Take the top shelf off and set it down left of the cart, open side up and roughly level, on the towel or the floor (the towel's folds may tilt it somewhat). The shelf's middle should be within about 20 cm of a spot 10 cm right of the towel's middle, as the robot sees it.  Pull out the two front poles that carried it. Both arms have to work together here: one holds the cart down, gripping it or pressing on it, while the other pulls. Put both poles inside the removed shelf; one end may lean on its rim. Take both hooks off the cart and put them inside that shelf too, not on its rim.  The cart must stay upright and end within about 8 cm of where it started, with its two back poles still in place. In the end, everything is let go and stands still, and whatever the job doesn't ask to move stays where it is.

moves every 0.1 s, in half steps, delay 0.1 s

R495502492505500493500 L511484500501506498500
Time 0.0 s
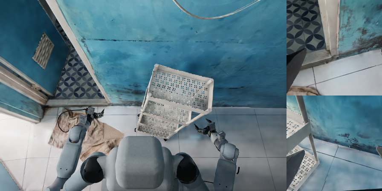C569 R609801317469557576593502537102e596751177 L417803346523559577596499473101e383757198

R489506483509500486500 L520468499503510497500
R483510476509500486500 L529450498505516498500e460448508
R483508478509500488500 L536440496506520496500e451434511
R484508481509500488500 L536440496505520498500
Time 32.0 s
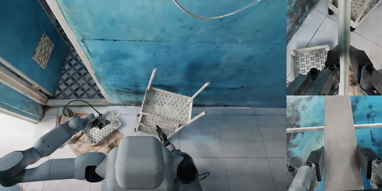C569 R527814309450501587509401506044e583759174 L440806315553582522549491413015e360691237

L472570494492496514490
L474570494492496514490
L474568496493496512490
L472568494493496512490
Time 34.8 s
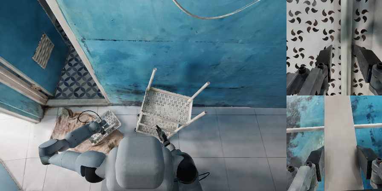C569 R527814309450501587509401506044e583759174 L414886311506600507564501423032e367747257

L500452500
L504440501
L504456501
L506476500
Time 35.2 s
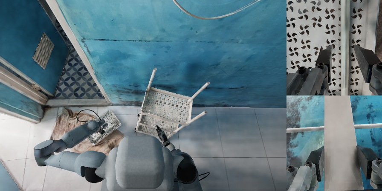C569 R527814309450501587509401506044e583759174 L413878310506600506564501423032e364742255

L501492498e497484507
hold
hold
hold
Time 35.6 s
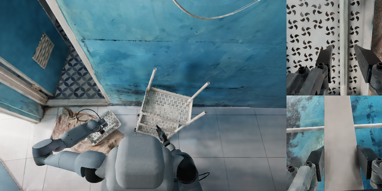C569 R527814309450501587509401506044e583759174 L414875311506600506563501423032e363739255

hold
L501482498502500494500
L503464499505502491500
L515430499508506486500
L535404498508508479500
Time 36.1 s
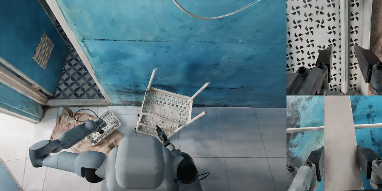C569 R527814309450501587509401506044e583759174 L414869311511599509563500422032e361733253

L545390505510508478500
L554388506511510476500
L557388502511510476500
L554388506511510476500
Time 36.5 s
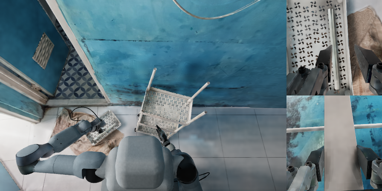C569 R527814309450501587509401506044e583759174 L421851311525596514558496419032e358720247

L556388504511510476500
L554388506511508476500
L552388503511508476500
L552390505511510476500
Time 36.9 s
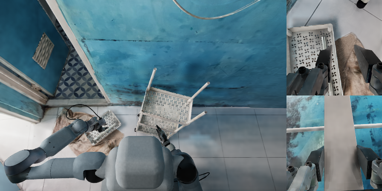C569 R527814309450501587509401506044e583759174 L433825312544588519552493415032e358705238

L552390503511510476500
L550390504513508477500
L550390504512508479500e513446473
L551390502510510478500e513450477
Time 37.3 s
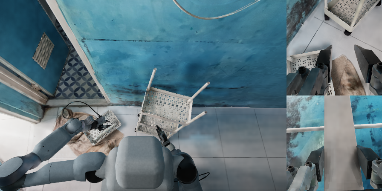C569 R527814309450501587509401506044e583759174 L443802312560577523545491411032e359695230

L551392500510510478500
L549394501511510476500
L551390502513510477500
L547390505512508479500
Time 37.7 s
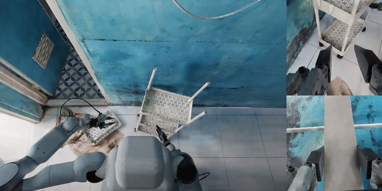C569 R527814309450501587509401506044e583759174 L453780313573564524538491408032e362688225

L550390504513508477500
L548390503513510477500
L549392501510510478500e504494491
L548390503512508479500e502496494
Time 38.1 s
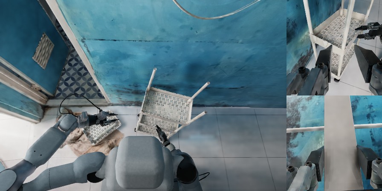C569 R527814309450501587509401506044e583759174 L463757313584548523531492405032e363687221

L549392500512510479500
L551390500513510477500
L558396499512510475500
L565400497512510475500
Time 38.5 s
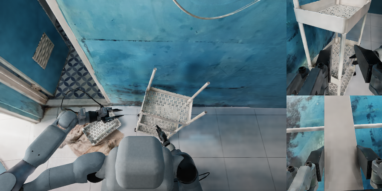C569 R527814309450501587509401506044e583759174 L474735314592532521524496403032e362689221

L570418495513510477500
L572434491512510479500
L573454487506510485500
L571466487500508494500
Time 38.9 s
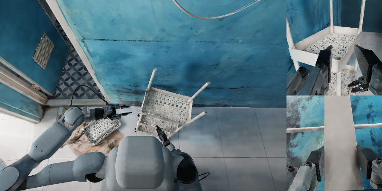C569 R527814309450501587509401506044e583759174 L487720314597515517518500402032e359700230

L568470485501508496500
L570478484501508496500
L572488485501508496500
L573492483501508496500
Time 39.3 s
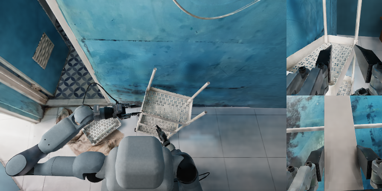C569 R527814309450501587509401506044e583759174 L500716312598513514514499401032e357713243

L573496483499506497500
L574502481499506497500e539596594
L572504480501508496500e547588591
L571502482500508496506
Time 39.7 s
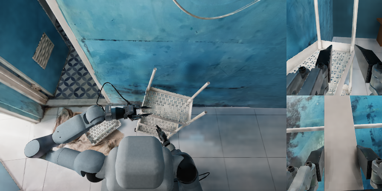C569 R527814309450501587509401506044e583759174 L516716310599512510510499401032e364733265

L572506485499506497506
L572504485499506497500
L570506484499508497500
L572506485499508497500e556516573
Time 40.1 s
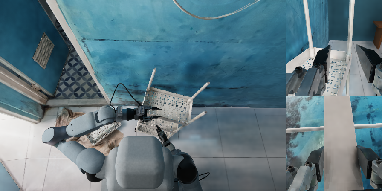C569 R527814309450501587509401506044e583759174 L531716307599509506506499400037e375745281

L571508487498506499500e555506570
L572510485500506500500
L572510485500506500500
L571510487498506499500
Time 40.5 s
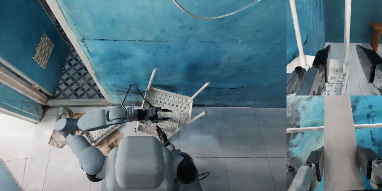C569 R527814309450501587509401506044e583759174 L545718305600508502502498400037e387748295

L566508489499506497500e555496551
L557508490e543484544
L546510492500504500500
L538508491
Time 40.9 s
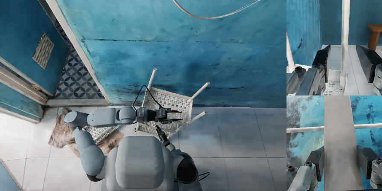C569 R527814309450501587509401506044e583759174 L558719303600506499499498400037e398749304

L532506495
L521502495e514482518
L517504496500502500500e508476518
L516504498
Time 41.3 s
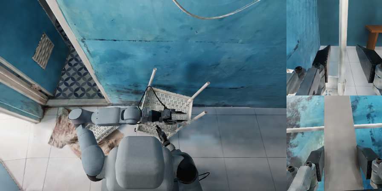C569 R527814309450501587509401506044e583759174 L563719302600506498498497400037e404749308

L516504498
L517502496500502500500
L517504496
L515504495e510486512
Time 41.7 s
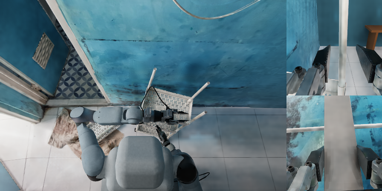C569 R527814309450501587509401506044e583759174 L566720302600506497498497400037e406747310

L510502497e503484510
L503502497
hold
hold
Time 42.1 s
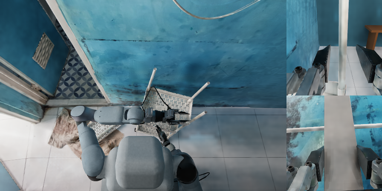C569 R527814309450501587509401506044e583759174 L567720302600506497497497400037e407746312

hold
L516502498500504500500
L529502496
L541504499500502500496
L546504496500502500500
L539504498
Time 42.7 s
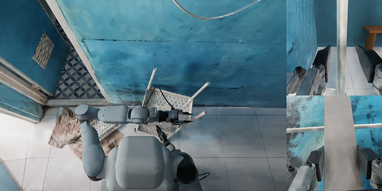C569 R527814309450501587509401506044e583759174 L574720300600505495495497400036e413746314

L532504501
L521502502500500500466
L510502502500500500466
L504502501500500500477e500486506
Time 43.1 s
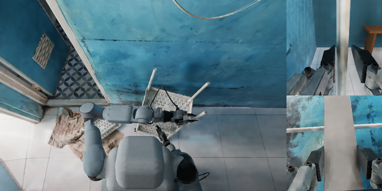C569 R527814309450501587509401506044e583759174 L579721300600505495495497400019e419746316

L502502501500500500487e498486506
L502488501499500502487
L504472501499500502487
L504454500
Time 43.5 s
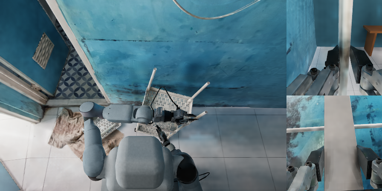C569 R527814309450501587509401506044e583759174 L580721301600507495495496400015e419744317

L504440500
L504452500
L506460502e504458517
L503476503e499466513
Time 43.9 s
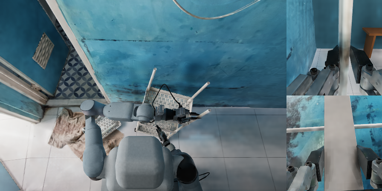C569 R527814309450501587509401506044e583759174 L581711300600506494495496400015e422740320

L501494503
L499504502
hold
hold
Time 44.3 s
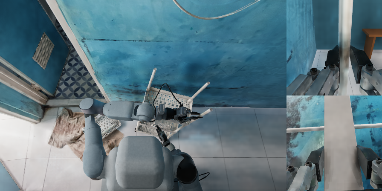C569 R527814309450501587509401506044e583759174 L581709300600506494495497400015e422736321

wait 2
L470498506501498503490
L441494509500496504490
L451488505
L451490499501498503490
L439492502500498504490e431462480
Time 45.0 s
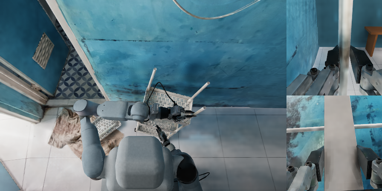C569 R527814309450501587509401506044e583759174 L572709302600509497497496400015e412734318

L429486507502496505490e419454471
L429488507504496506490
L430490505502496505490
L431490508500496504490
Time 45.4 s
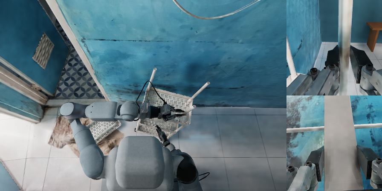C569 R527814309450501587509401506044e583759174 L558707304599513500500497400015e398728312

L430488505502496505490e426460448
L429488507502496505490e425454444
L431488508502496505490
L431492508502496507490
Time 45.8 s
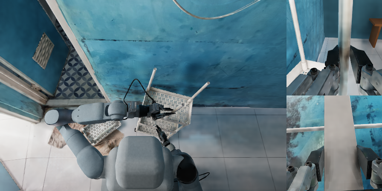C569 R527814309450501587509401506044e583759174 L543706306599517503503497400015e383722301

L429490507502496505490
L430488510502494505490
L430490510502494505490e446468422
L431488508502496505490e452468418
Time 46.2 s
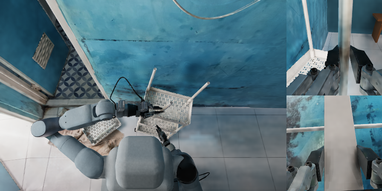C569 R527814309450501587509401506044e583759174 L528705308598521506507497400015e371718286

L432490510500496506490
L431492512500494506490
L428490515502494505490
L429492513502494505490
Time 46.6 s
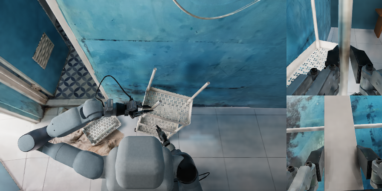C569 R527814309450501587509401506044e583759174 L516704309596525508509497400015e363714272

L429498513502494505490
L429504511502494507490
L430506514500494506490
L433514513500494506490
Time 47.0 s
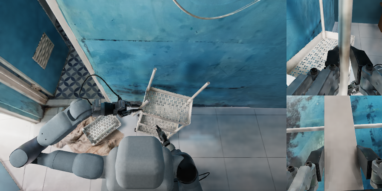C569 R527814309450501587509401506044e583759174 L499704311594531512513499401015e358713254

L433524513500492506490
L434528511500492506490
L439536509496494511490
L445544509492494514490
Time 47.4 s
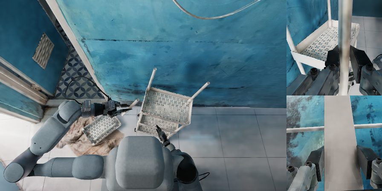C569 R527814309450501587509401506044e583759174 L486709313592536516517500401015e357712240

L447546510492494514490
L452552507492494514490
L457556505492492514490
L463558503493494512490
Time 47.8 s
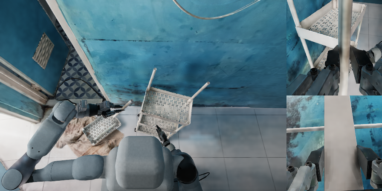C569 R527814309450501587509401506044e583759174 L476718314587546518521498402015e358711233

L468564500493496512490
L470568501493496512490
L473566498493496512490e505472476
L475566499491494512490e504468478
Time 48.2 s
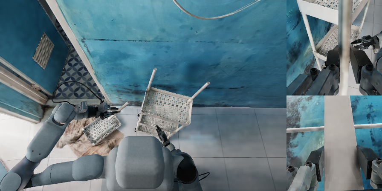C569 R527814309450501587509401506044e583759174 L468733316581555519526496403015e358709227

L473570498493494512490
L475568499493496512490
L475568499493496512490
L475568499493496512490
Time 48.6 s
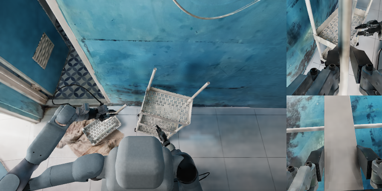C569 R527814309450501587509401506044e583759174 L463745316575563520530495405015e359705224

L475568497493496512490
L475566499492496510490e502472501
L473568498492496510490e503470503
L470570499492494514490
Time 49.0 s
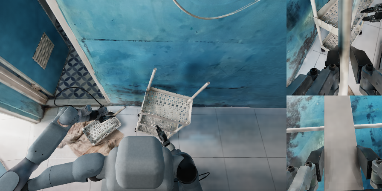C569 R527814309450501587509401506044e583759174 L457760316568571519534493406015e359702224

L472566500493494512490
L475568497493496512490
L475568499493496512490
L477566500494496510490
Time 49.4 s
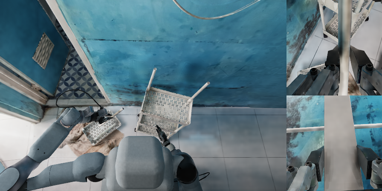C569 R527814309450501587509401506044e583759174 L451774317560578519538493408015e359700226

L475568499494494510490e498492523
L475568499491494512490e496494526
L473568498491496512490
L474568501493496512490
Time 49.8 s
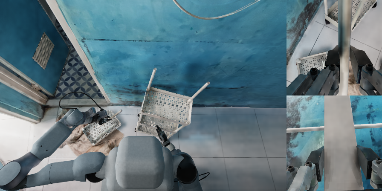C569 R527814309450501587509401506044e583759174 L445788317552584518542493410015e359700231

L474568501493496512490
L475568499494496510490
L472568500494494510490
L473568498493494512490
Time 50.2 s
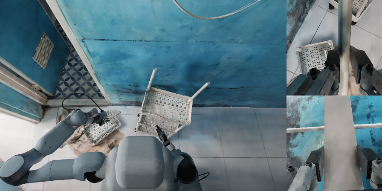C569 R527814309450501587509401506044e583759174 L439802318544589516546494411015e358704236

L475568499493494512490
L475570499493494512490
L473568498491496512490
L475568499492496510490
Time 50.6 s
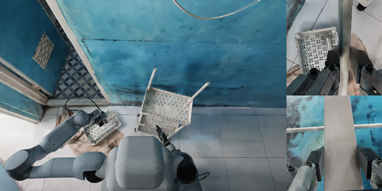C569 R527814309450501587509401506044e583759174 L434814318535593514550495413015e357709240

L474570501494494510490
L473570498493494512490
L473568498493494512490
L471568502492494514490
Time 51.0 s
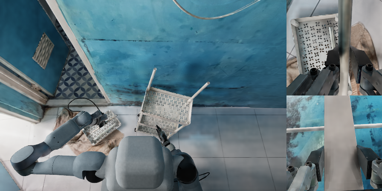C569 R527814309450501587509401506044e583759174 L428829318527596511553495415015e358716246

L471566502492494516490
L471564504492496516490
L466568506493496519490e515494579
L462568505494496517490
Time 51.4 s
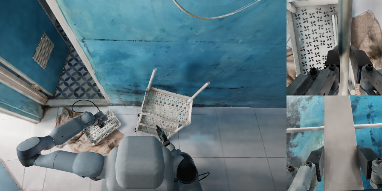C569 R527814309450501587509401506044e583759174 L423843318518598507557496418015e359717257

L465568502495496513490
L468570500495494513490
L469570497493494512490
L471570497493496512490
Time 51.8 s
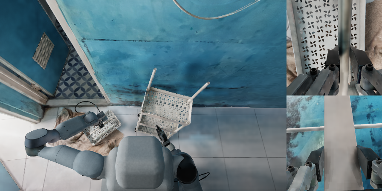C569 R527814309450501587509401506044e583759174 L416856319507600504560499420015e363720268

L470570499493496512490
L475570499494496510490e529524558
L478572500496496509490e532524557
L480572501497498507490
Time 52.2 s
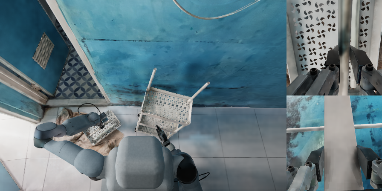C569 R527814309450501587509401506044e583759174 L412870319500600500563500422015e367726278

L487570499
L491562496
L493554497e529524535
L496534499499500502519e524510533
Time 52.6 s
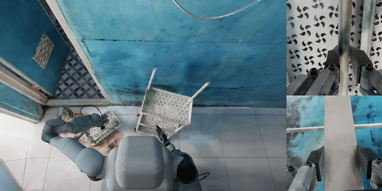C569 R527814309450501587509401506044e583759174 L410882319498600500563501422015e372732285

L493514502499502504519
L498502506499500502516
L501500503500500500506
L501484503
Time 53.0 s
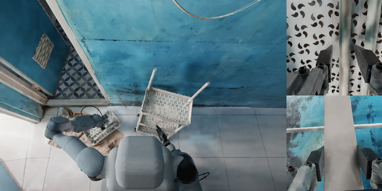C569 R527814309450501587509401506044e583759174 L409886318497600499563501422032e375733289

L501470503
L503450503
L506440500e486448497
L507456503e496456509
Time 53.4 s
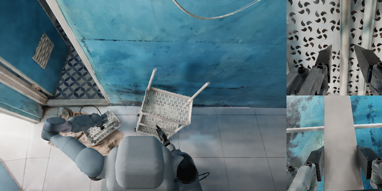C569 R527814309450501587509401506044e583759174 L409879318496600499563501423032e373729287

L505476504
L500492500
hold
hold
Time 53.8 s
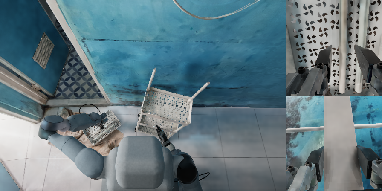C569 R527814309450501587509401506044e583759174 L410875319497600499563501422032e372724288

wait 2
L508482501503506493500
L516466504506510485500
L541450511506514479500
L566440517508520473500e486460482
